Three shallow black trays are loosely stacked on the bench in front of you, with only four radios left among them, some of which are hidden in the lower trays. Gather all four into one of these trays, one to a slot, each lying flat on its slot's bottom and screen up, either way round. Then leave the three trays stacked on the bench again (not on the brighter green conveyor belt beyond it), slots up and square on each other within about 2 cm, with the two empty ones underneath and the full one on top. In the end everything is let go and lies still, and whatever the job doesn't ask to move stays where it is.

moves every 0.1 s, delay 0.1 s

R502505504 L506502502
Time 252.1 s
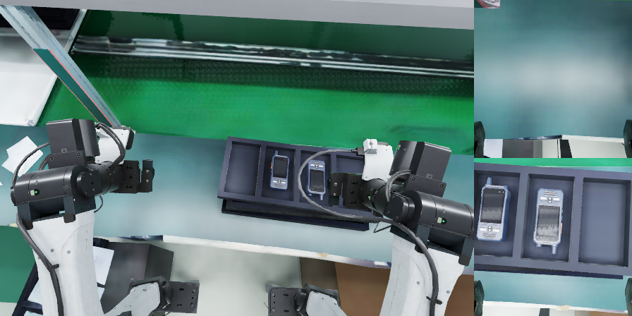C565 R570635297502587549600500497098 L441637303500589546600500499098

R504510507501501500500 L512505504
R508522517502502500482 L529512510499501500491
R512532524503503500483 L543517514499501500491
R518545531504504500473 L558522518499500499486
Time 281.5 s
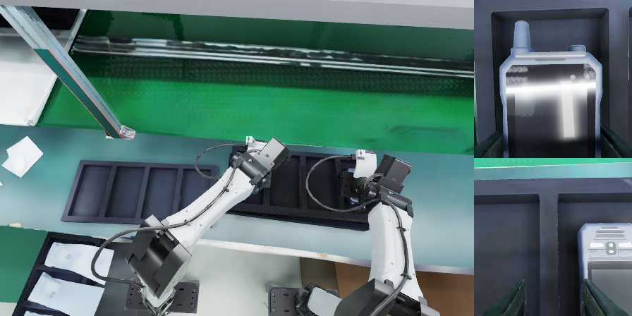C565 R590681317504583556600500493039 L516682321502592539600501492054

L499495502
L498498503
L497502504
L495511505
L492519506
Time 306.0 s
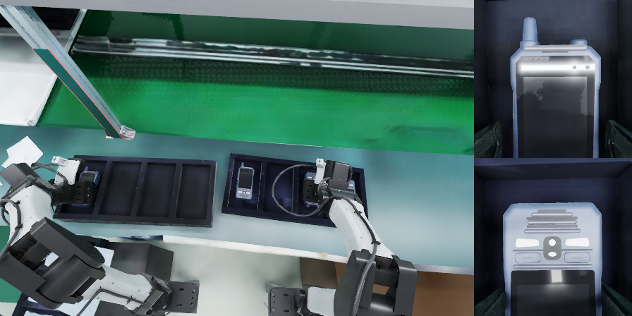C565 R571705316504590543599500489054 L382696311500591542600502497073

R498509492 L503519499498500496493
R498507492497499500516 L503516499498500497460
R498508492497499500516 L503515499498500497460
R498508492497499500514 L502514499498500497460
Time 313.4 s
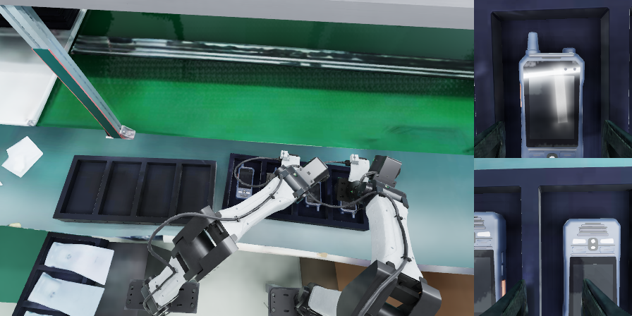C565 R590691312504591541599501490039 L542693316504593537599500489069

R487491501515500499500 L474454508505499500493
R485497501513501500500 L465462511505499499493
R487506500508501501500 L464486510503499501488
R491510499504501501500 L470510504501500503491
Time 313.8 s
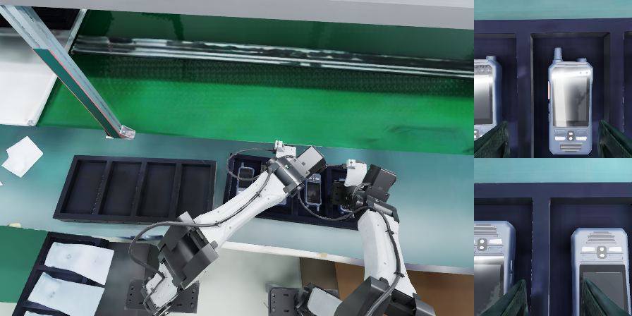C565 R587691313506584553600499490039 L534679318506591540600498490060

R495503500 L485534500499502504488
R497498501 L492546497499502504492
R498495502 L495535498499501504489
R498494503 L495523498499501504492
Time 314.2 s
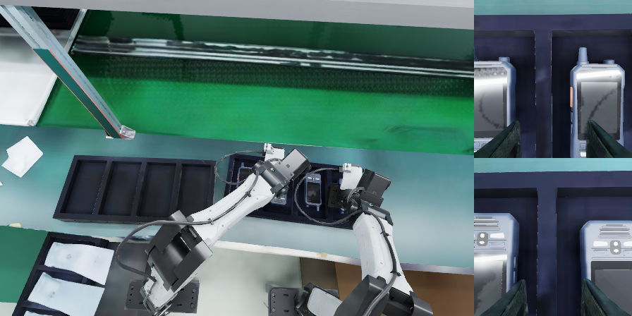C565 R586694312505584554600500490039 L529688318506591540599499490045

R498494503 L497511501
R498494503 L497509501500500503500
R498495502 L497507501
R498494503 L497507502
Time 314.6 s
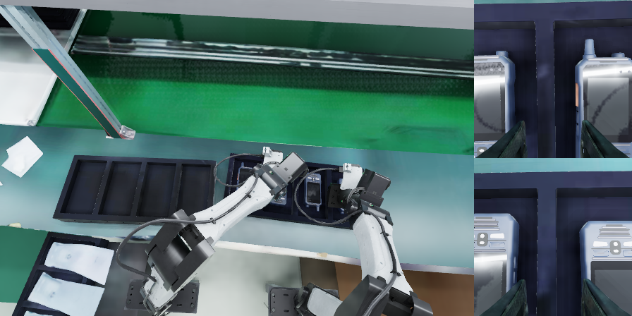C565 R586694312505584554600500490039 L529691318505592540599499489039

R498495502 L497507502
R499495501 L497507501
R499495501 L497507501
R499495501 L497507501
R499495501 L497506502
R499495501 L498506502
R499495501 L498506502
R499495501 L498506502
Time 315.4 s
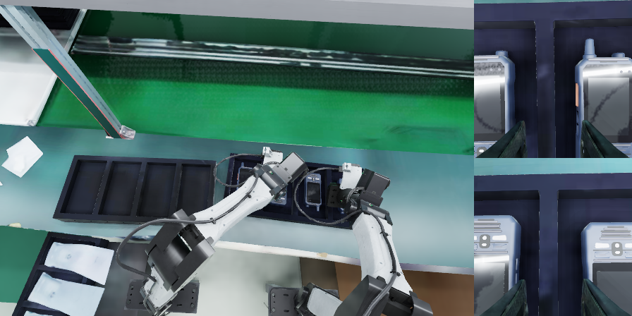C565 R586694313505584555599500490039 L529691318505592540599499489039

R500496501 L498506502
L498506502
L498506502
L498506502
R500503500 L497509502
R499506500 L496513502
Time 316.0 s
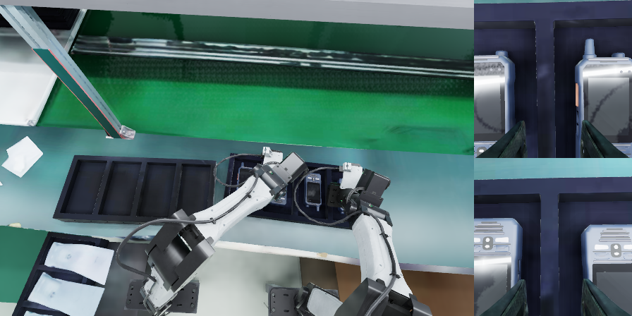C565 R586693313506583556599500490039 L529691318506591540599499489039

R498517498 L493524502
R497525497 L490532502499499504500
R497532495 L491538501499499504500
R497537495496500502500 L493540500499500504500
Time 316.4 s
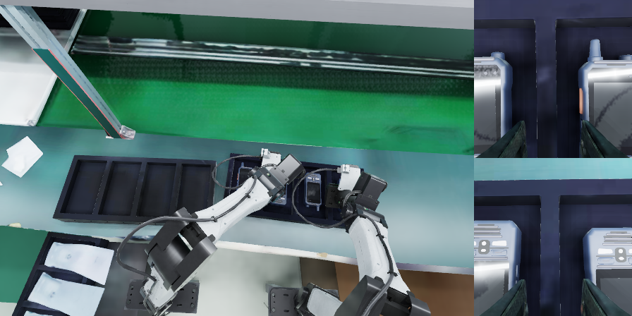C565 R585696313507581559599499490039 L528696319507591541599498489039

R498534495495500502500 L494537498498500505500
R499529496496500501500 L494532498498500505500
R499523497497500501500 L495526499499500504500
R499520496497500501500 L496523499499500503500
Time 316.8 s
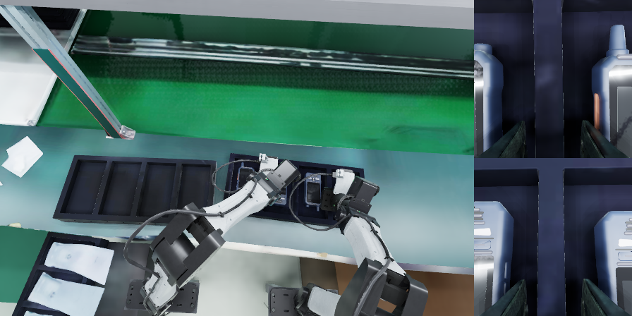C565 R585704313507581559599499490039 L528704319506591542599498489039

R498520494495500501495 L496522497498500504494
R498520493494500502500 L496521496497500504495
R498518493494500502465 L496519495497500504464
R498516493495500501467 L497516496497500503466
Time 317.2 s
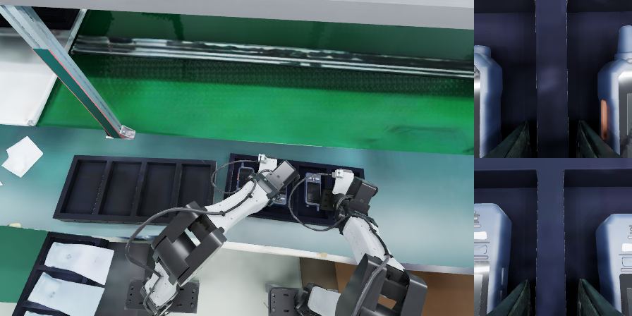C565 R585705314506580559599500490025 L527705320506590543599499489025

R499513494495500501485 L497516495497500503486
R500513494495500500485 L497516495497500503485
R500513494495500500485 L497516495497499503485
R502498499497500499490 L500501498498499502490
R504482504498500499490 L504486502499499500490
R504467505 L505470503
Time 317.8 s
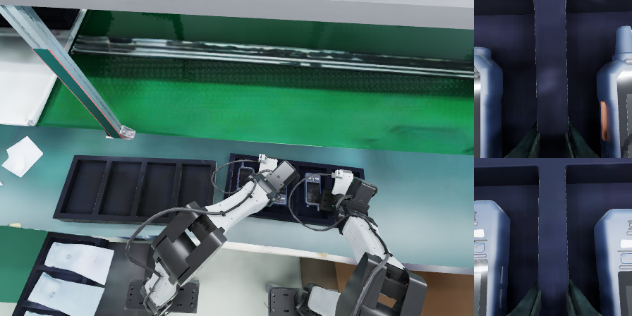C565 R585706314506581558599501489016 L527705320505591542599499489016

R504453507 L505457505
R504434509504500498490 L504438509504499500490
R504415516508499498490 L504419514508499499490
R498401522512498497490 L498406519513498498490
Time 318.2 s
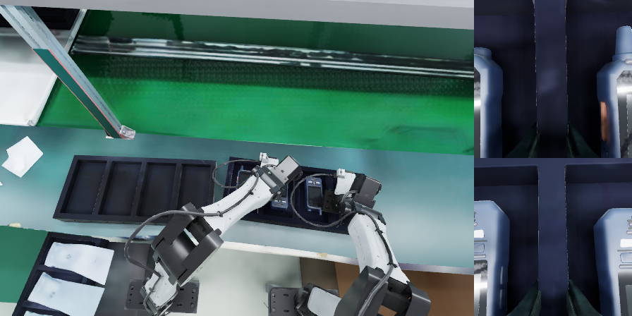C565 R584699308504588547599502488016 L527698315503595530599501488016

R491397522513498497490 L491405519514497498490
R462422516512497498490 L462426512512497499490
R438445513511497499490 L438448508511497500490
R421464506508497499490 L419467501508497500490
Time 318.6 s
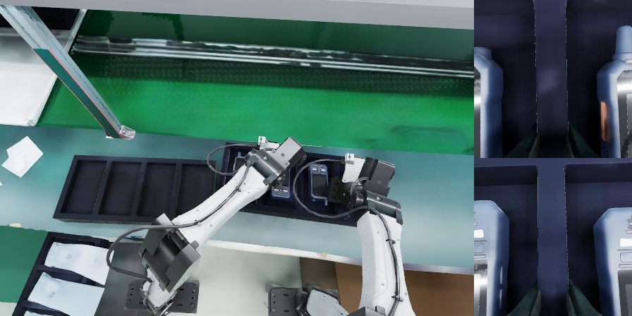C565 R578678311505586551599501488016 L520677317503594534599501489016

R418473502505498499490 L417477498506498500490
R421477500505499498490 L420482498506499499490
R422478500506500497490 L422483499506500499490
R422476503507500497490 L422481501507500498490
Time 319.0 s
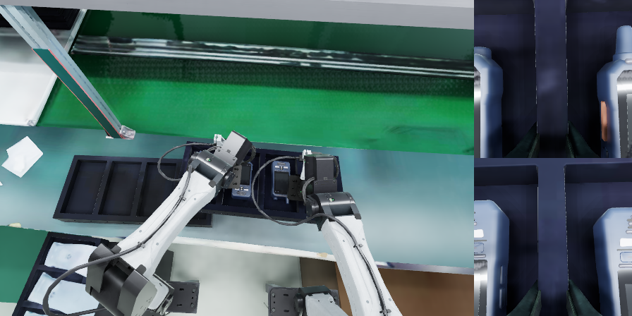C565 R548675311502586551600502492016 L491674315501594534600502492016

R421478505506499497490 L420482502507499498490
R421481505506499497490 L421484502507499499490
R421482504505499497490 L422485502507500499490
R421483504506500497490 L422485502507500499490
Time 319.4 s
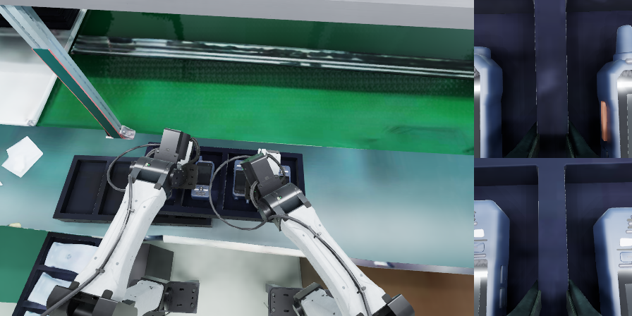C565 R520674311501585552600502494016 L462672314501594534600501494016

R420484503506500497490 L422484502507500499490
R419485502506500498490 L421485501507500499490
R419486502506500498490 L421485502507500499490
R419487504506501498490 L421484506507502500490
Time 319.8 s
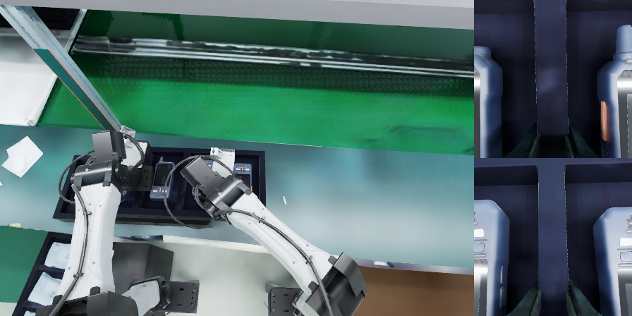C565 R491673311501586552600500498016 L433673312501594533600500498016

R419486505507502499490 L420481510508502501490
R425490506507502500490 L426482510509502501490
R432495505508502501490 L433486510509503502490
R455508506507502501490 L458499512509503502490
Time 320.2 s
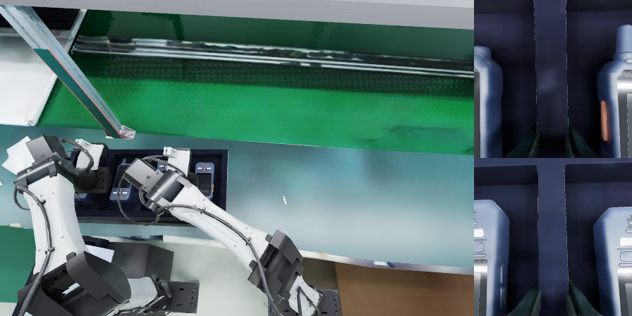C565 R464674311501586551600498500016 L406675310502594533600498501016

R476518506507503500490 L478509514508504501490
R494518508506503499490 L494511514508503500490
R501519507505502497490 L501514512507502498490
R503525504504502497490 L504520510505502498490
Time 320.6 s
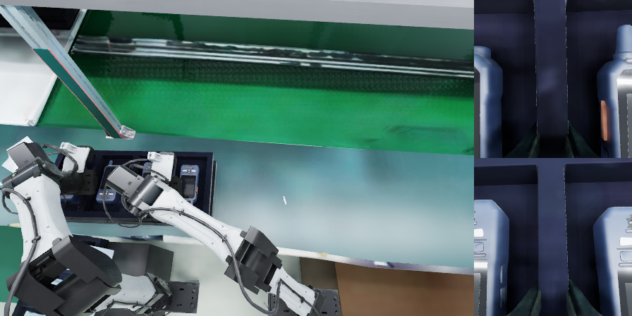C565 R454681312500585553600500499016 L397680311500593536600500500016

R503528504504501497490 L505525509505502498490
R505523503504501497490 L506520508505502498490
R506516503503501497490 L506512507504502498490
R506512503 L506506506
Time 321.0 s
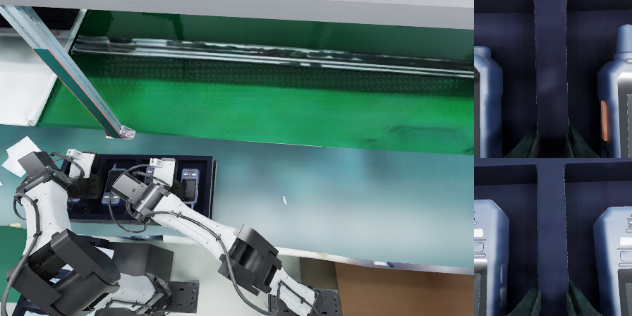C565 R453688312501582557600500499016 L396688312500592539600500499016

R506510501498500497490 L506504505
R505510501498500498515 L507504505500501499515
R505510501498500498515 L506503505500501499515
R506508502498500498512 L506503505500501499512
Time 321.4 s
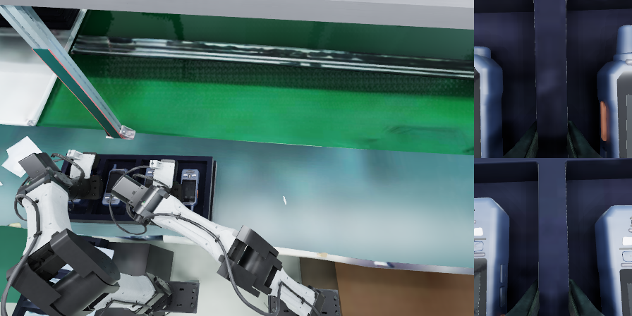C565 R453689312500582558600500499024 L396689312501592540600500499024

R506509502498501497500 L505502504
R506509502498501497500 L505502504
R506508502499501497500 L505503504
R504503502499501497500 L503497503
R503498502499501497500 L502492503
R502498503499501497500 L502492503
R500498505 L499491505
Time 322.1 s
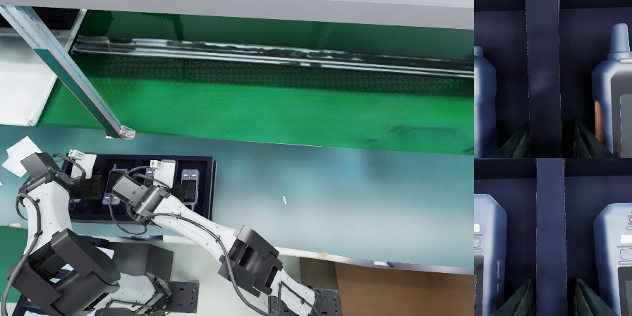C565 R454689311501583556600499499030 L397689312502592539600499498030

R500500507 L499492506
R500502507 L499492506
R501502507 L499492506
R501502507 L499492506
R501502507 L499492506
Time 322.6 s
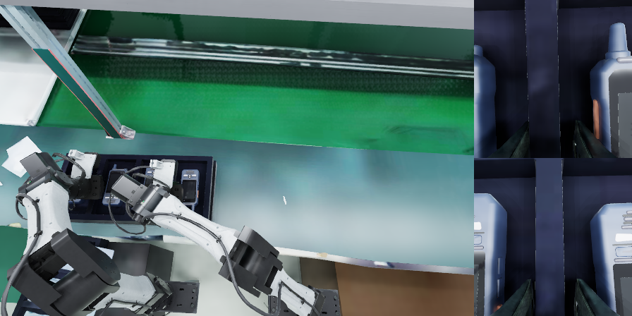C565 R454688311501583556600500499030 L397689312502592539600499498030

R500502507 L499495505
R501502507 L501498504
R501502507 L502500503
R501502507 L502500502
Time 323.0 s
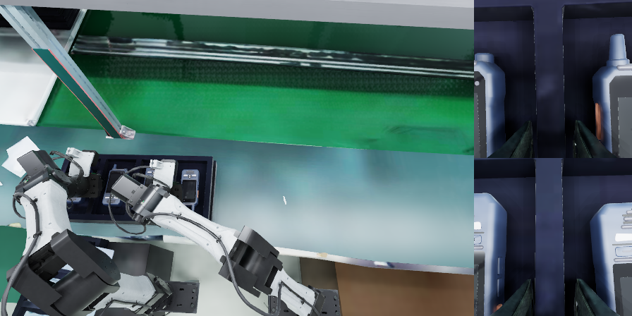C565 R454688311501583556600499499030 L396687313501592540600500498030

R501502507 L502500502
R501502507 L502500502
R501502507 L502500502
R501502507 L502500502
R501502507 L502500502
R500502506 L502501502
R501502505 L501501502
R501501505
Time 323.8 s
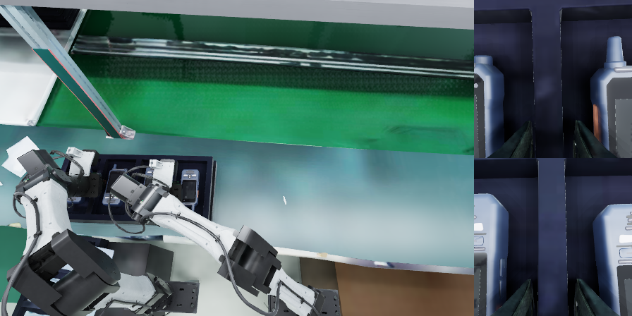C565 R453688311501583555600499499030 L396687313501592540600500498030

R501500505
R501500505 L501502500
R502501505 L501502500
R502501504 L501502500
R502501504 L501502500
R502502504 L501502500
R502501504 L501502500
R502501504
R500491505502501500500 L499490502501500500500
R499481506 L497477504502500502500
